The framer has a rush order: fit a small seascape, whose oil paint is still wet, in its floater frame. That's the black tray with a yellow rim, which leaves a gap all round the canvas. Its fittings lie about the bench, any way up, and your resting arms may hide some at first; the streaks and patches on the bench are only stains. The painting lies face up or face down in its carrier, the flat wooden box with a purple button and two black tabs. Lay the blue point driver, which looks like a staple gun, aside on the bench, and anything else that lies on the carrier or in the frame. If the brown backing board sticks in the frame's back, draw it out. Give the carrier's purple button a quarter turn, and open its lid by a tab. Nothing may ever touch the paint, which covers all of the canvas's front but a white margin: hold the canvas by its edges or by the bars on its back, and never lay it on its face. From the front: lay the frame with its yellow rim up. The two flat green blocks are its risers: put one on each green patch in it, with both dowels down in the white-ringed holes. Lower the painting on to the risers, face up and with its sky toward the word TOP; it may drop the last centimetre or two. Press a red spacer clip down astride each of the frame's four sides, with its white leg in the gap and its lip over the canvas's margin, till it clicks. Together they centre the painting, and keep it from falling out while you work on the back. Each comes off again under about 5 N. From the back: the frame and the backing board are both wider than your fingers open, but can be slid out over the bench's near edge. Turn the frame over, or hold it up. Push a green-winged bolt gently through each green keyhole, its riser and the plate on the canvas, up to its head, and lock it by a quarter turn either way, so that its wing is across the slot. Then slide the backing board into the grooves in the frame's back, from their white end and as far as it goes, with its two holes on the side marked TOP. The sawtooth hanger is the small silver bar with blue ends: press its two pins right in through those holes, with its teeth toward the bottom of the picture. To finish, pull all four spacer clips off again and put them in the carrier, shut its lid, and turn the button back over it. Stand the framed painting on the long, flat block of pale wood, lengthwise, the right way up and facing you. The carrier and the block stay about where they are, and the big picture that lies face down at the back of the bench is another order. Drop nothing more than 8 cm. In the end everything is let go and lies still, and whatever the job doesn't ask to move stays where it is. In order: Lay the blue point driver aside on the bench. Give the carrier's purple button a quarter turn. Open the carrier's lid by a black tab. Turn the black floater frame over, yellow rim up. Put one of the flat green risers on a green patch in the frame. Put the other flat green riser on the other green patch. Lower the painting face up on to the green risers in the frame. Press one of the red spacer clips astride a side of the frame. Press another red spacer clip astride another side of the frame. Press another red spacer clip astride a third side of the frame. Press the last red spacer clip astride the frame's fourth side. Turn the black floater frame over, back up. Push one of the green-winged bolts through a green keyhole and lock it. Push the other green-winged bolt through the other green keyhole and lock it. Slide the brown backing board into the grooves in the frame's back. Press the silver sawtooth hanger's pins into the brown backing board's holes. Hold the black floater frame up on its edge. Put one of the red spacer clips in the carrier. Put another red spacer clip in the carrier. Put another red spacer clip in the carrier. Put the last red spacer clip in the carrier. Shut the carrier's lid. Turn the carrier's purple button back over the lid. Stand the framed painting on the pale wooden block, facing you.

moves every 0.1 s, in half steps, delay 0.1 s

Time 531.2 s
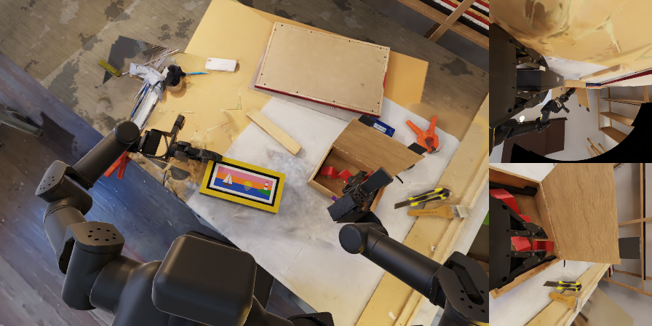C574 R610728303560564549563500423030e600634215 L482727318597514478513401497057e377688279

R500502500500500500514
R500500500500500500513
R500500502500500500511
R500500500500500500505
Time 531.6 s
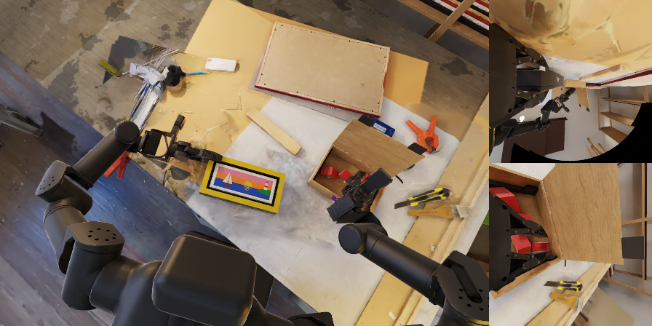C574 R610728303560564548563500423040e600634215 L482727318597514478513401497057e377688279

hold
hold
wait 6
R500468502
R500436502
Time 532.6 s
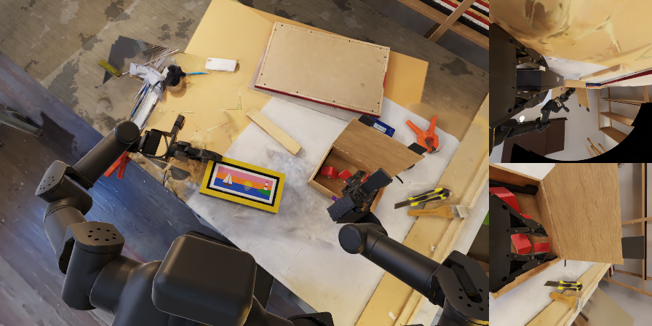C574 R610727302559565548563499423041e600633213 L482727318597514478513401497057e377688279

R502402504502498498500
R504388504502494498500
R508382508500484492505
R509378511499476486505
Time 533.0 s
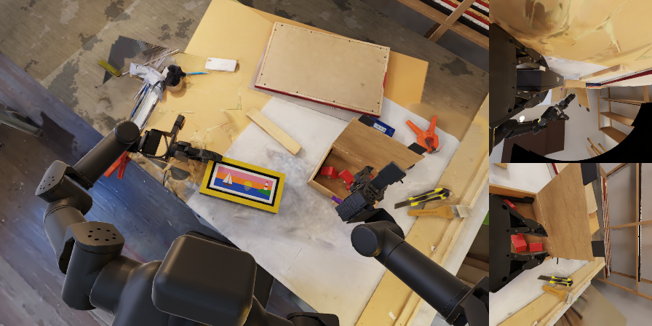C574 R610707303558564551568496427043e600627201 L482727318597514478513401497057e377688279

R511378511497474486500
R511374511499474486500
R515380511499474484500
R517388513497470482500
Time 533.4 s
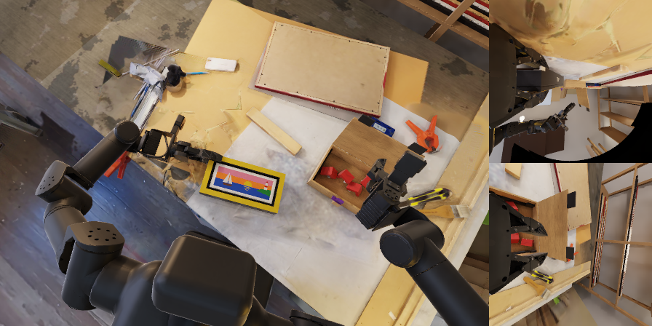C574 R611688304553561559580486441046e599624189 L482727318597514478513401497057e377688279

R519408513497470482500
R521424511497470482500
R519452509495470484500
R521464509495470482500
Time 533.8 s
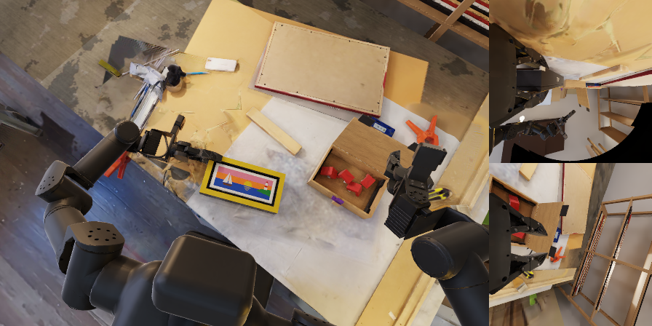C574 R613672306545557568589473463046e598622182 L482727318597514478513401497057e377688279

R521484509493470482500
R521492509493470484500
R520498507493470484500
R519498509493470484500
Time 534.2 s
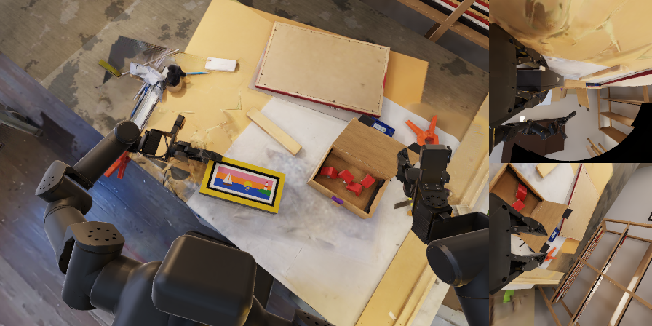C574 R617668309535555575591460487046e598624179 L482727318597514478513401497057e377688279

R519500509493470484500
R522500507493470484500
R519500509493470486500
R524498507493470484500
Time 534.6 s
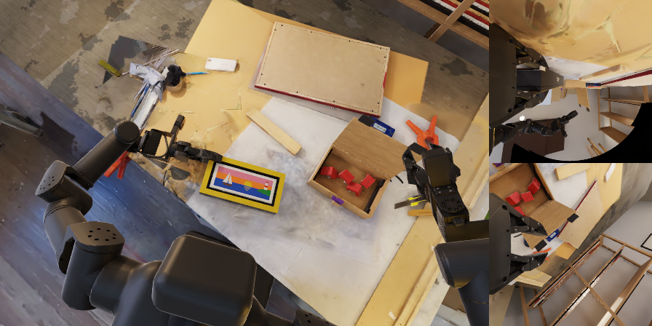C574 R620668312521556580584448515046e598625177 L482727318597514478513401497057e377688279

R524502507493470482500
R522506505493474484500
R516508501494484492500
R514508501494484492500
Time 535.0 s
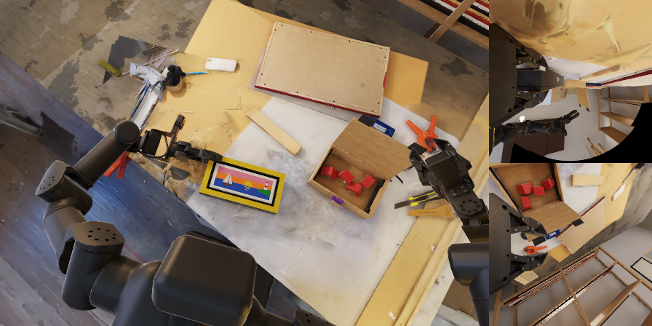C574 R623668313511558581573440532046e597623177 L482727318597514478513401497057e377688279

R514506505495478488500
R516506505495482488500
R514506505495484490500
R510506505497482490500
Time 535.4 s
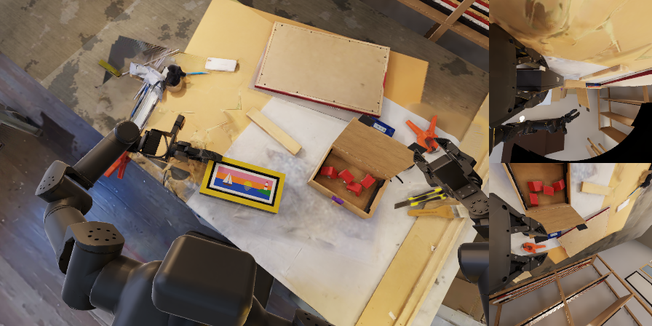C574 R624669314504561579562436546046e598623179 L482727318597514478513401497057e377688279

R512508505496484492500
R510508503496488494500
R508506502498490494500
R506506502498488494500
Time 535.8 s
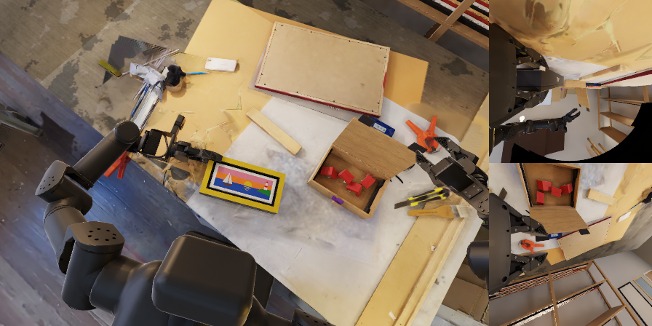C574 R626670315500562578554434553046e598624181 L482727318597514478513401497057e377688279

R506506502496488494500
R508506502496490494500
R508506502496490494500
R506504502498492496500
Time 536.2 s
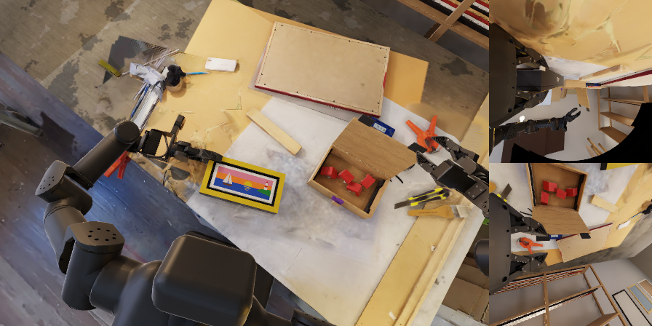C574 R626672315495564577545433559046e599624184 L482727318597514478513401497057e377688279

R506506502498492494500
R506506502496490494500
R508506502496488494500
R508506502498488492500
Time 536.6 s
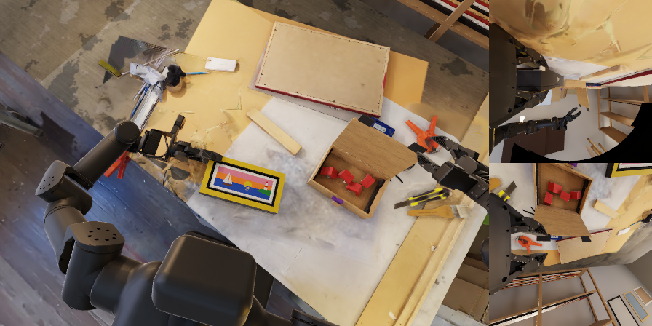C574 R627672315492565575538432563046e599624187 L482727318597514478513401497057e377688279

R508510500496490492500
R506506502496492496500
R506502502
R504502500
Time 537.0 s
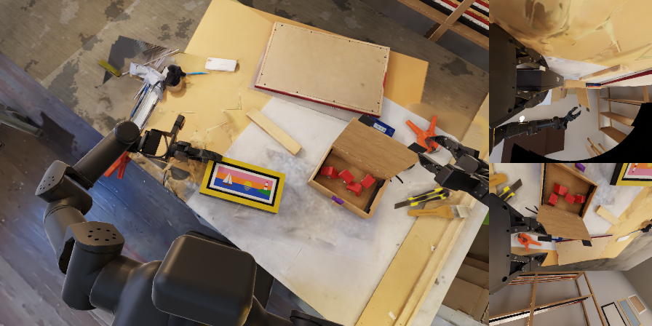C574 R627674316489567573531432567046e599623190 L482727318597514478513401497057e377688279

hold
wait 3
R500512502
R500524502
R498532500
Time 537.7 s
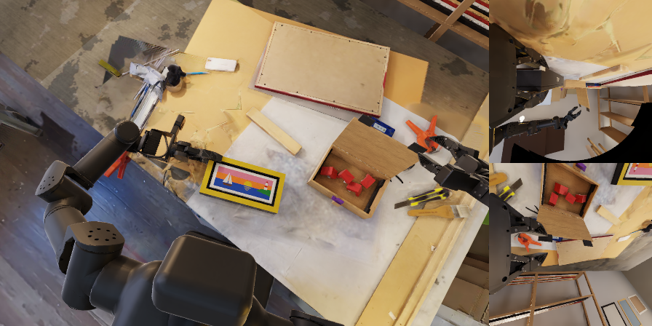C574 R628676316489567574531432566046e599623191 L482727318597514478513401497057e377688279

R498532500
R498534500
R498524500
R496524496500500500490
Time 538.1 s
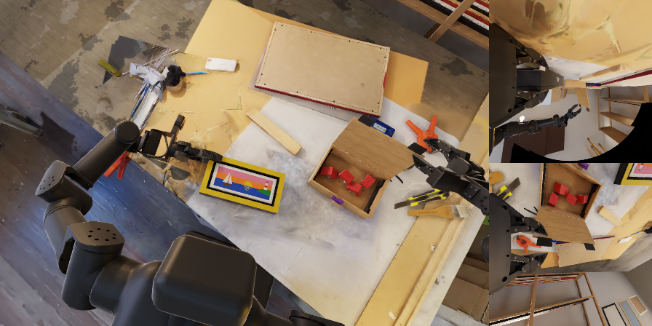C574 R627680316489567574531432566046e600624191 L482727318597514478513401497057e377688279

R496528494502500498490
R496532492502502500493
R496528494
R491514485502500498500
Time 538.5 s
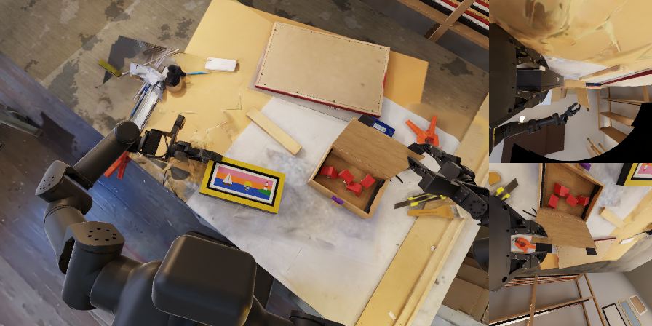C574 R627685315490566575531431565038e600626189 L482727318597514478513401497057e377688279

R487506475502500496500
R484502473502500498500
R487502477502500498500
R487502477504500498493
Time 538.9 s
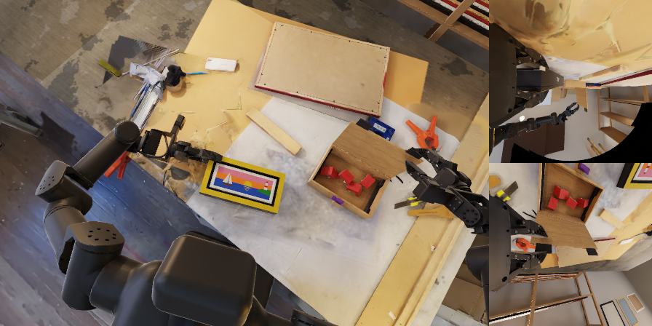C574 R624685312491564576529428563038e600629183 L482727318597514478513401497057e377688279

R487498475504500496493
R486498473504500496494
R486500471504500496500
R488500473502500496500
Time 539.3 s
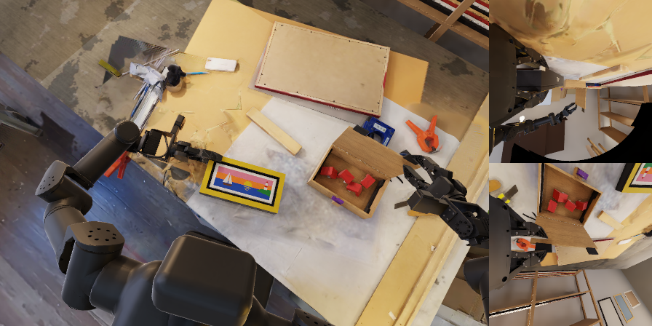C574 R621685306493560579527425560031e597623178 L482727318597514478513401497057e377688279

R487502475502500496500
R485504475504500496500
R486508473504500496500
R486508471504500496500
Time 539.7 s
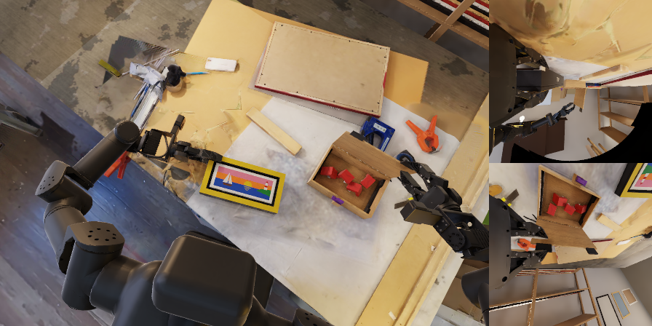C574 R618685302495558581525422557031e594616175 L482727318597514478513401497057e377688279

R488508473504500496500
R487510475504500496500
R485510475504500496500
R485512475504500496500
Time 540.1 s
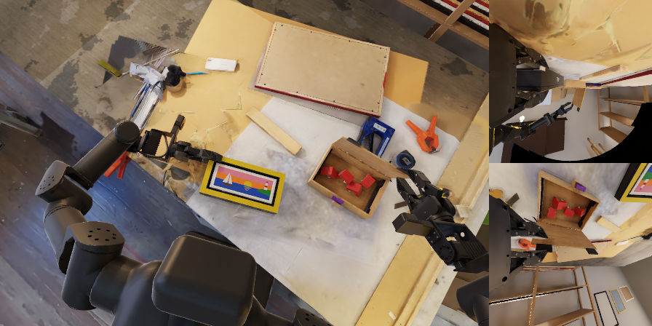C574 R615686297496554584523419554031e591612173 L482727318597514478513401497057e377688279

R485512475
R487512475502500498500
R487512477504500496500
R487516477506500496500
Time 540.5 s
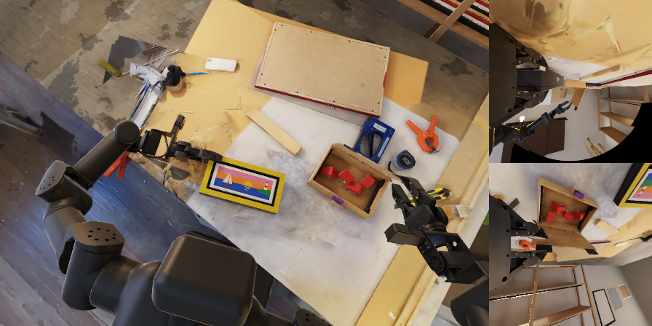C574 R612688293497552586521417551031e589610171 L482727318597514478513401497057e377688279

R489518477504500496500
R489518475504500496500
R489514477
R491518479502502496500
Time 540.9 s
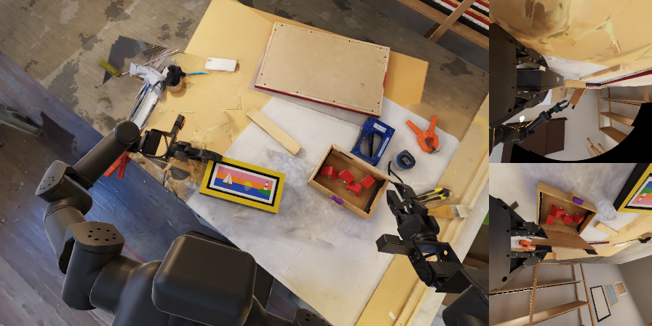C574 R609692288498548587519414548031e588608170 L482727318597514478513401497057e377688279

R491518479504502494500
R487520477504500496500
R489520477504500498500
R491520481504500498500
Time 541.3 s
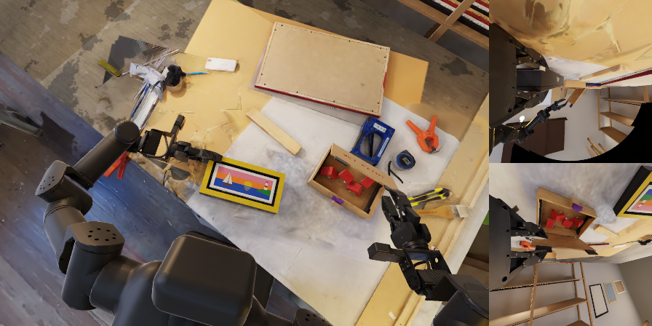C574 R607694285499545589517412545031e587608170 L482727318597514478513401497057e377688279

R493522482504502496500
R491524481504502496500
R487526481504500498500
R489526481504500498500
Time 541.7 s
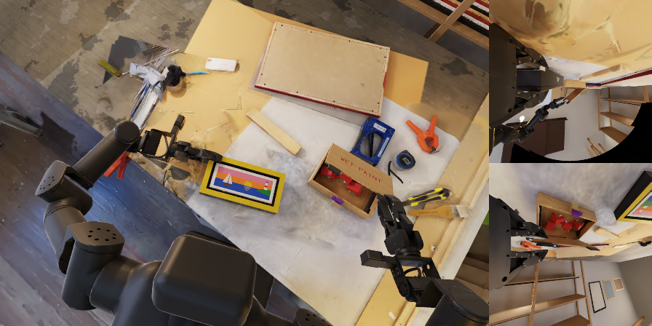C574 R605698281501541591514410540031e588609169 L482727318597514478513401497057e377688279

R491526483504500496500
R493526484
R491528483504500498500
R493528486506500496500
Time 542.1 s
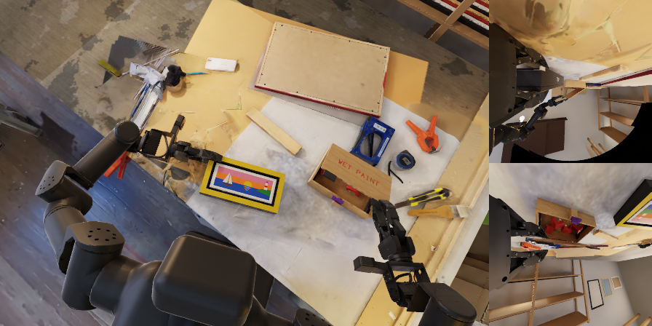C574 R603703279502537593511408537031e589611170 L482727318597514478513401497057e377688279

R491530483504502498500
R493526486504502498500
R493528488504500496500
R493530488
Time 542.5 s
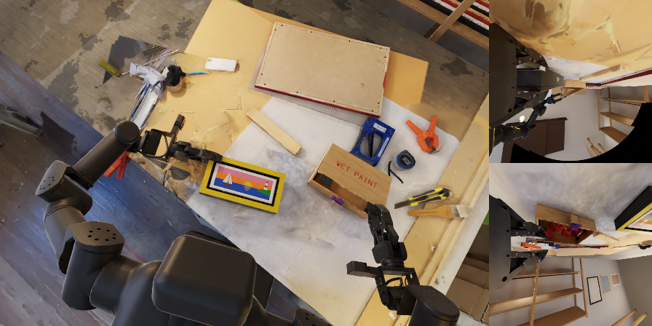C574 R602708276503533594509406533031e592615170 L482727318597514478513401497057e377688279

R493530488504500498500
R493528488506500496500
R495530488
R497530490502500498500
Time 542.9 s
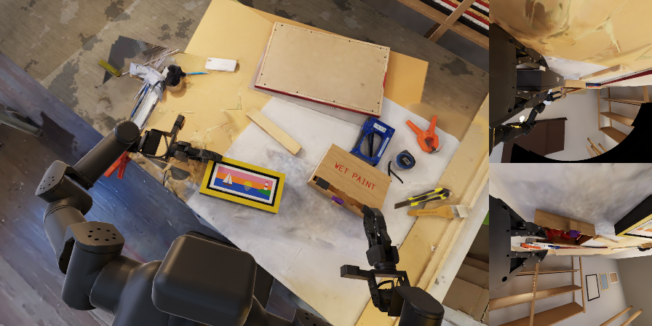C574 R600713274503530595507405530031e594620171 L482727318597514478513401497057e377688279

R498530492504500496500
R498532492504502496500
R498530492504502496500
R498526492504500496500
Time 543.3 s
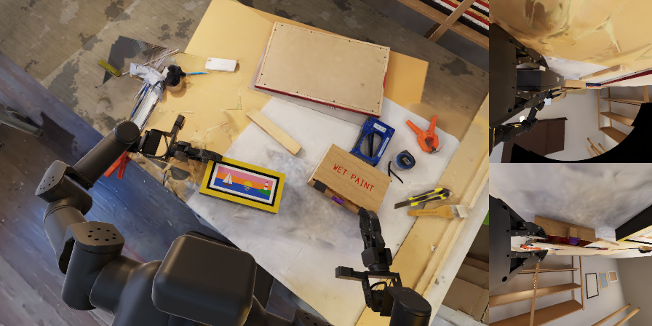C574 R599718273505527596505404527031e596625172 L482727318597514478513401497057e377688279

R500520494
R502518494
R502518496502500498500
R502518496
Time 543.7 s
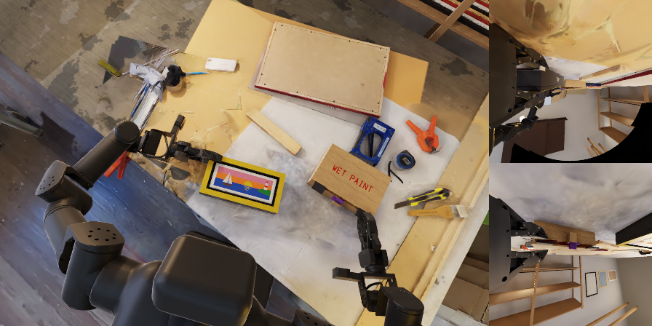C574 R599722272505525597503403525031e597630173 L482727318597514478513401497057e377688279

R500518496502500498500
R500516496
R500516496
R502512498502500498500
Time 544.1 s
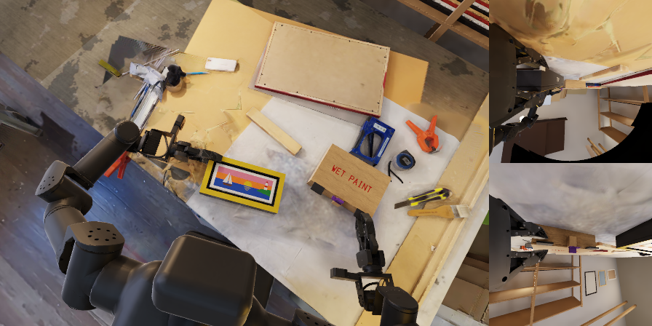C574 R599725272505524597503403524031e598633173 L482727318597514478513401497057e377688279

R502512498
R502512496
R502510496
R502510498
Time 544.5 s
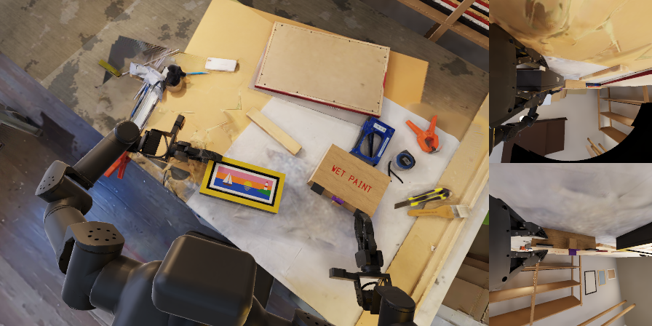C574 R599727272505523597502403523031e599636173 L482727318597514478513401497057e377688279

R502510498
R502508498502502498500
R502508498
R500510496
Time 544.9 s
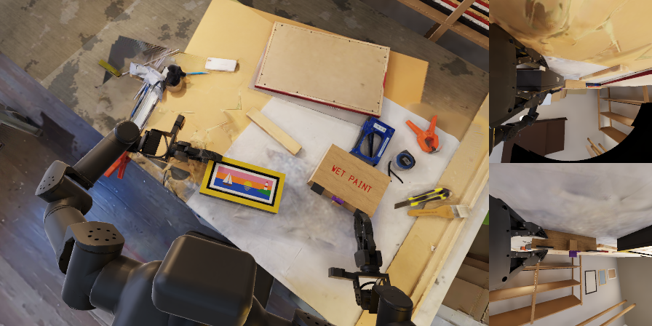C574 R599728272505522597502402522031e599637173 L482727318597514478513401497057e377688279

R502508496
R502510498
R500510498
R500508498
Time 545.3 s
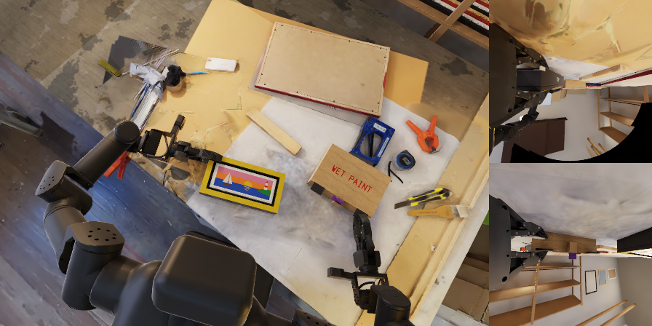C574 R599730272506521598502402521031e599639173 L482727318597514478513401497057e377688279

R502508498502500498500
R502508498
R502506496
R502506496
